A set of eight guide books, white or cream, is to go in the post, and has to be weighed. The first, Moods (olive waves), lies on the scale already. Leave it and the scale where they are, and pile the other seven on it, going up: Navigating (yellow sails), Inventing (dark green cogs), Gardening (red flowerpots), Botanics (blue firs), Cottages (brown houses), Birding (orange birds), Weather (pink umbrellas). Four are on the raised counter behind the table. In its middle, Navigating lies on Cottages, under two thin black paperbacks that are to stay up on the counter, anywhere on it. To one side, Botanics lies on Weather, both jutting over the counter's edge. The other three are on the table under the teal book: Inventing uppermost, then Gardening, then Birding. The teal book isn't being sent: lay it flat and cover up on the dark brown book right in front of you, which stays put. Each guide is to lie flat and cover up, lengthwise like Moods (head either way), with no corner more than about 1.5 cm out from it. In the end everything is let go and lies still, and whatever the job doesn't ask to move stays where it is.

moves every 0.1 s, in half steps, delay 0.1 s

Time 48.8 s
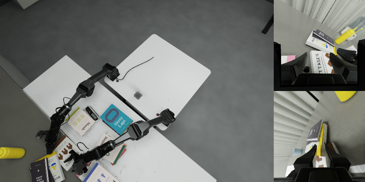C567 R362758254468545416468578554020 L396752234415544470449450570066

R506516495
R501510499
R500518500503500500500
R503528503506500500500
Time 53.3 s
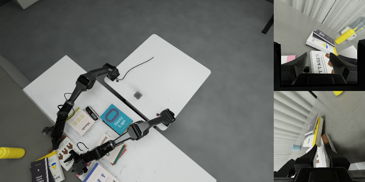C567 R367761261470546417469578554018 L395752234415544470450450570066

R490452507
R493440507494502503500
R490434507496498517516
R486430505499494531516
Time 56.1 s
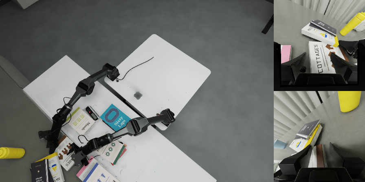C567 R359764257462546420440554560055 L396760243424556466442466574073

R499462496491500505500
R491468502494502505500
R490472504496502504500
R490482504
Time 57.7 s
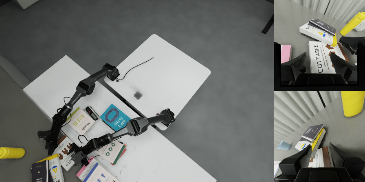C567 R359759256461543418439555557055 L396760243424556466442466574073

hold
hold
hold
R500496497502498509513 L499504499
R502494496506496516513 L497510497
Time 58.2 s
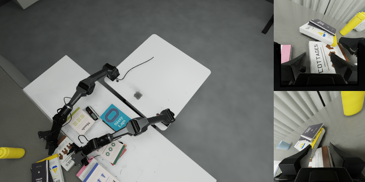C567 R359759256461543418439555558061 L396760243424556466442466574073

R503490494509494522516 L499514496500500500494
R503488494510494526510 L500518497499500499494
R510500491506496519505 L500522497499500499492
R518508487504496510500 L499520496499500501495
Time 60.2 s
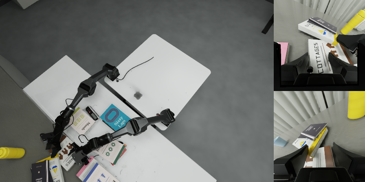C567 R362759254458541419432544558076 L395763244424556466442466574059

R524546491510494496500 L493506507
R524546491510494496500 L493506507
R524546491510494496500 L493504507
R523544492510496496500 L493504507
R523542492510496496500 L494504505
R520540492510496496500 L494504505
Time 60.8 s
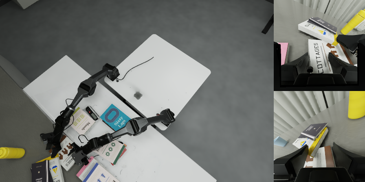C567 R362760253458541419432545558076 L395763244424555466442466574059

R519538494509496498500 L495502507
R517540495510496496500 L495502507
R516538496509496498500 L497502506
R516536496509496498500 L497502506
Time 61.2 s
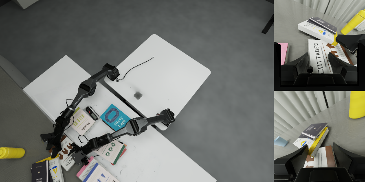C567 R362760253459541419431544557076 L395763243424555466442466574059

R516536496509496498500 L497502506
R516538496509496498500 L497502506
R514536498509496498500 L497502506
R514536498509496498500 L497502506
R514536498509498498500 L497502506
R514536498509498498500 L497502506
R514536498509498495500 L498502504
R516536496509498495500 L498502504
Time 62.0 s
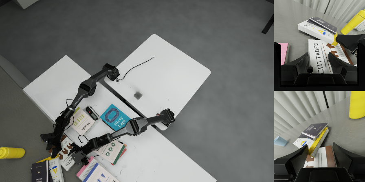C567 R362759253459541419431544557076 L395763243424555466442466574059

R520536501509498495500 L498502510
R522536504509496495500 L502502514
R527536508509496495500 L505504520
R531536513510496496500 L507504526
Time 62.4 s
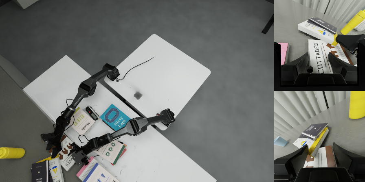C567 R363759253458540418431544557077 L395763244423554465442466574059

R533538516512496495500 L510504529
R535538514513496493500 L510504532
R532538511513496493500 L509504527
R533536513513496493500 L510504529
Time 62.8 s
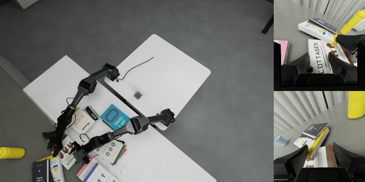C567 R364759255457539418431544557077 L396764246423554465442466574059

R536536513513496493500 L510502529
R535538511513494493500 L509502527
R531536507510494493500 L505500523
R528536504512494495500 L503500519
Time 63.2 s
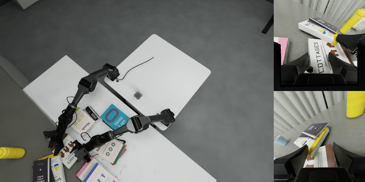C567 R365759257457539419431544557077 L397764247423554465442465574059

R527536503512496495500 L502500517
R527536500512496492500 L502500517
R527536500512496492500 L502500517
R527536500512496492500 L501500516
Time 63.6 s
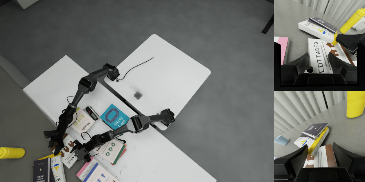C567 R365759257457539419431544557078 L398764248423554465442466574059

R527536500512496492500 L499500514
R527536500512496492500 L500500511
R527538500512494492500 L500500511
R527538500512494492500 L498500510
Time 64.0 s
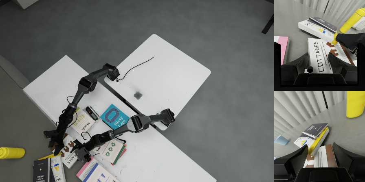C567 R365759257457539419431544558078 L398764248424555465442466574059

R525536501513494493500 L498500507
R525536501512496492500 L498500507
R527536500512496492500 L498500507
R527536500512496492500 L498500504
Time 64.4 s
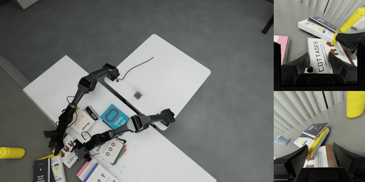C567 R365759257457539419431544557078 L398764249424555465442466574059

R527538500512496492500 L498500504
R527536500512496492500 L498500504
R527536500512496492500 L498500504
R527536500512496492500
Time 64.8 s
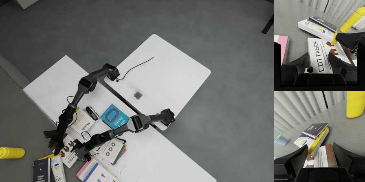C567 R365759257457539419431544558078 L398764249424555465442466574059

R527536500512496492500
R527536500512496492500
R500500500500500500500 L500500500
hold
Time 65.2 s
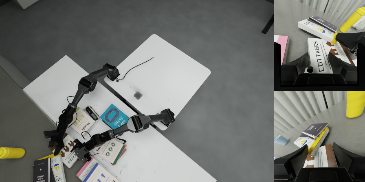C567 R365759257457540419431544558078 L398764249424555465442466574059

hold
R503504500
R501514499 L499500499
R502526496 L497500497
R506526495 L496500498
R510526493 L494500500
R513528493 L493500501
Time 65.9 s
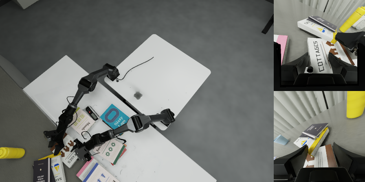C567 R365759257457539418430543557078 L398764249424555466442466574059

R517528492 L493500501
R521530497502498496500 L497500506
R525530504503496494500 L501500510
R529532508503494494500 L505500514
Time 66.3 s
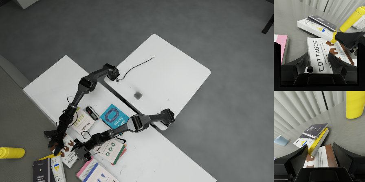C567 R365759257456536418430544557078 L398764250424556466441466574059

R535532511506494492500 L508502517
R538532514507494490500 L509502516
R540532514507494490500 L509500510
R542534516509494492500 L511500506
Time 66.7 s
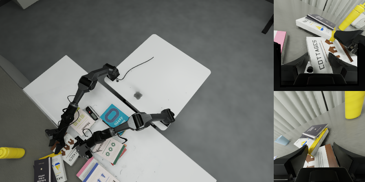C567 R366759259455535418430544556078 L400764254425556466442466574059

R543534515509494492500 L511500503
R545534513510492491500 L511502500
R546534512510492491500 L511500498
R545534508510492491500 L510500493
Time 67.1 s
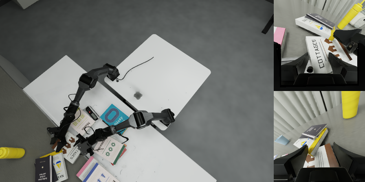C567 R368759262453535419431544558078 L402764258424556467442465574059

R544532506509492492500 L510500491
R545532508510492491500 L510500491
R545532508510492491500 L509500489
R541532503509490492500 L506498483
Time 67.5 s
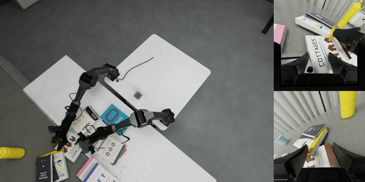C567 R369759264452535420432543559078 L403764260424556467442465574059

R540532499509490492500 L504498478
R538532497509488492500 L502498476
R537532496509488492500 L502498476
R537532496509488492500 L502498476
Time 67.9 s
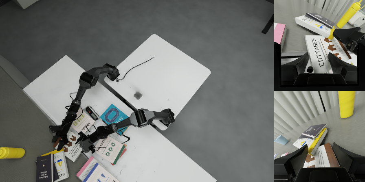C567 R369759264451535420432543560078 L403764261424556467442465574059

R537532496509488492500 L501498477
R537532496509488492500 L501498477
R537532496509488492500 L501498480
R537532496509488492500 L501498480
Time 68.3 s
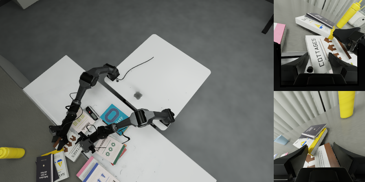C567 R369759264451535420432543560078 L403764261424556467442465573059

R537532496509488492500 L501498480
R537532496509488492500 L501498480
R537532496509488492500 L501498480
R537532496509488492500 L502498482
R537532496509488492500 L501498480
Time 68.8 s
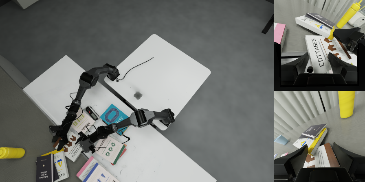C567 R369759264451535420432543560078 L403764260424556467442465573059

R537532496509488492500 L501498483
R537532496510488491500 L503500486
R537532496509488492500 L505500490
R537532496509488492500 L505500490
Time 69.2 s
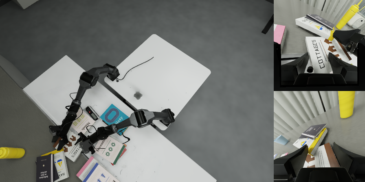C567 R369759264451535420432543560078 L403764259423554467443464574059

R537532496509488492500 L506500492
R538532495509488492500 L505500493
R537532496510488491500 L504500496
R537532496509488492500 L504500496
R537532496509488492500 L503502497
R537532496509488492500 L503502497
R537532496509488492500 L503502497
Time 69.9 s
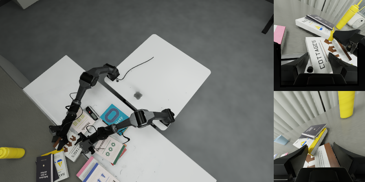C567 R369759264451535420432543560078 L403764259423554467443465574059

R537532496509488492500 L504502499
R537532496509488492500 L504504499
R537532496509488492500 L504504499
R537532496509488492500 L503504500
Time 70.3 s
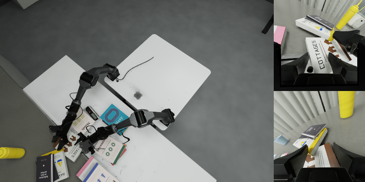C567 R369759264451535420432543560078 L403764259423554466443465574059

R537532496509488492500 L503504500
R538532495509488492500
R500500500500500500500 L500500500
hold
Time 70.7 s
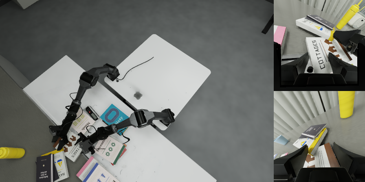C567 R369759264451535420432543560078 L403764259423554466443465574059

R504504499
R507504499
R507504499
R503492500499496493500 L503492497
R501478501498492486500 L510488493
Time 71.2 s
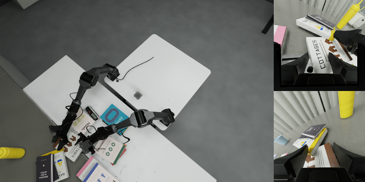C567 R369759264451535420433543560078 L403764259424555466442466574059

R500466503498492480500 L516482491
R496452504497492476500 L522478488
R496452501494494470488 L529488511499502499500
R494454497491496467488 L537498534499506496500
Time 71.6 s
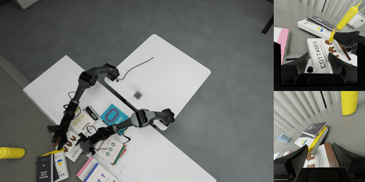C567 R370760265460542419433547557073 L406761258424555466442466574059

R492452494487498466481 L540504553497510494492
R489448491483498464486 L537504564499514496492
R489444491482498462480 L534502567497514497492
R489440491482498462486 L534504567497514497495
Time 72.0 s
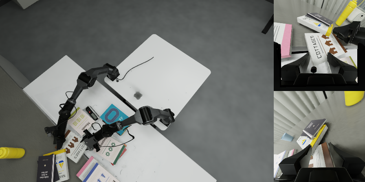C567 R370760263471548417440558555048 L413762266425558469445469577050

R489438491482500462480 L521512565497514494482
R489434491482500462486 L507520564498516491484
R489430491480500464480 L488526555496518490473
R489426491479498462487 L475534547495518488480
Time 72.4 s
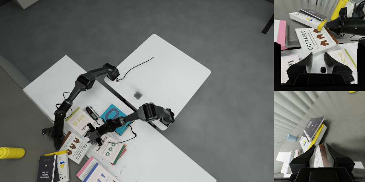C567 R371760261483551416450569552023 L415761276424559474451473583025

R482442498481502474493 L462534535498514489481
R473448503484508485500 L456536526498512489491
R461448508483512494500 L461534522499508490500
R460450507485512495500 L468528516502506493496
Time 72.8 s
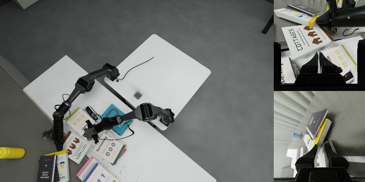C567 R374761259492551415455575549016 L409764280425562479456477587002

R460452507485512495500 L471522510
R460454507486512497500 L474518507
R460458507486512497500 L479516506
R460460507486512497500 L480516508
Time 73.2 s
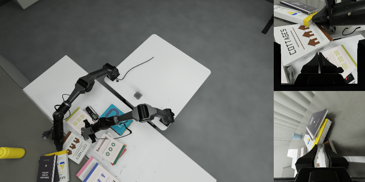C567 R374761258492551414456575549016 L405766281425563480457477587000

R457462507486512497500 L480514508
R457464507487512498500 L480512508
R459464508487512498500 L486512508
R459464508487512498500 L491510505
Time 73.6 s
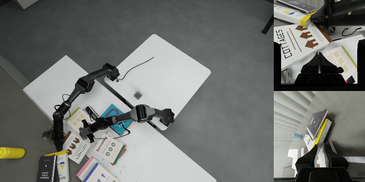C567 R374761258492550414456576548016 L402767281425563480457477587000

R459464508487512498500 L496510504
R460464510489512497500 L497510506
R460464510489512497500 L497508506
R466466510489510497500 L496508504
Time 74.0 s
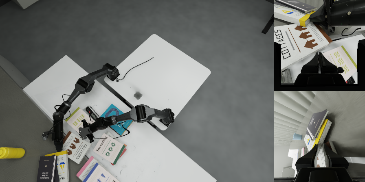C567 R373761258491549413456576548016 L402767282425564480457477587000

R470468509490510498500 L497506503
R477470508494506500500 L500504503
R494474503
R504476499
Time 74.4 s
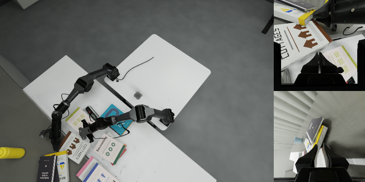C567 R368760259488547412460579548016 L402768282426564480457477587000

R510484499
R510488499
R507490499
R506494500
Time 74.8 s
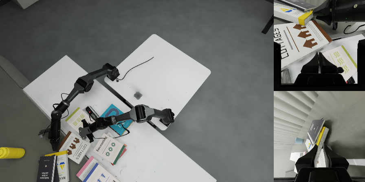C567 R368759259488546412460578547016 L402768282426564480457477587000

R503496500
hold
hold
hold
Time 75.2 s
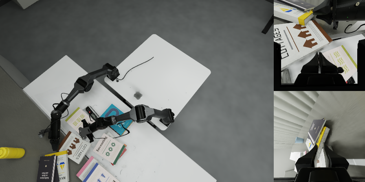C567 R369758259488546412459578547016 L402768282426564480457477587000

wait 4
R506500497
R514500495500502503500
R520500495
R523502492500502506500
R519504491500502506505
R516504488500502506505
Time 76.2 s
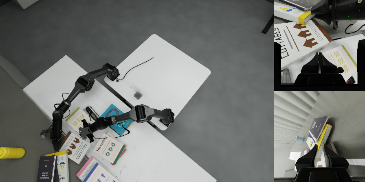C567 R373757258488547412458578547017 L402768282426564480457477587000

R513506485
R511508482
R506508480
R505508479
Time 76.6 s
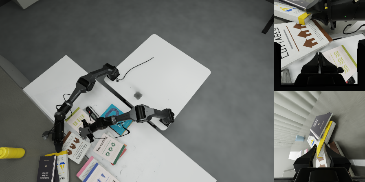C567 R376756256487546412457577547020 L402768282426564480457477587000

R501516486
R499522493
R497526497
R494528500
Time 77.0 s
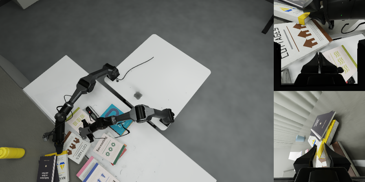C567 R376757254487546412457577547020 L402768282426564480457477587000

R494532500501502499500
R496530498503502500500
R494526500
R494532500504500499500
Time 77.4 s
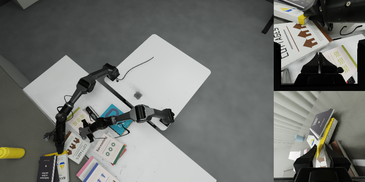C567 R377759255488547412457577547020 L402768282426564480457477587000

R497538500506500500500
R497534500506500500500
R497534500506500500500
R497534500
R497534500
R497534500
R497532500
R497530500
R497528500
R499528501
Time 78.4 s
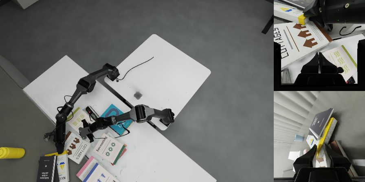C567 R377759254488547413457577547020 L402768282426564480457477587000

R499526501
R499526501
R499526501
R500524503
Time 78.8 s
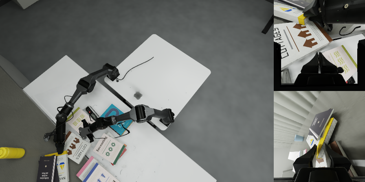C567 R376759254487546412456577547021 L402768282426564480457477587000

R500524503
R500524503
R500524503
R500524503
R500524503
R500524503
R500524503
R500524503
R500530503506500497500 L498498491
R500534500507498496500 L496498484497500500500
R500534500507498496500 L495496477
R501532501507498496500 L494494473
R504532504507498496500 L494498470
R505532506509498498500 L494504470
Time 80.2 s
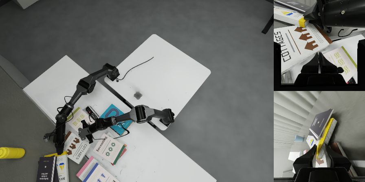C567 R376760254487546412457577547021 L401766279424562480458477588000

R505532506509498498500 L497510479
R505532506509498498500 L495512480
R505532506509498498500 L495512477
R505532506509498498500 L495512474
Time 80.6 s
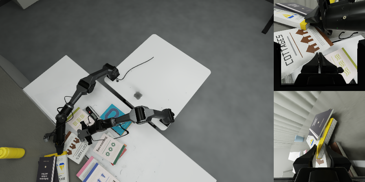C567 R376760254487546412457577547021 L400765278424562481459477588000

R505530506509498498500 L497514470500496494500
R503530506509498498500 L497516464500496494500
R504532507509498498500 L497516462500496497500
R505530506509498498500 L500518470
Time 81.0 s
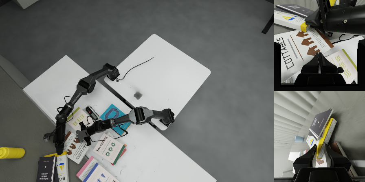C567 R376760254486546412457577547021 L399764275424562480458478588000

R505530506509496498500 L502520485
R505532506509496498500 L500518492
R505530506509496498500 L500518492
R507530505509496498500 L500518494
